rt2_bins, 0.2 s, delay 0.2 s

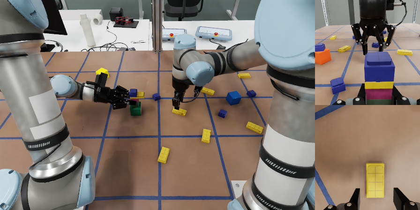R 459 -94 52, 0 -1 -100, -92 39 0, 50. L 460 110 81, 1 -97 -26, -100 -1 -1, 32. Camera -138 6 668, 69 0 -72, -1 -100 -1

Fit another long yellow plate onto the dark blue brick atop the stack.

0 128 128 124 129 128 128 110 128 128 128 128 128 128 254
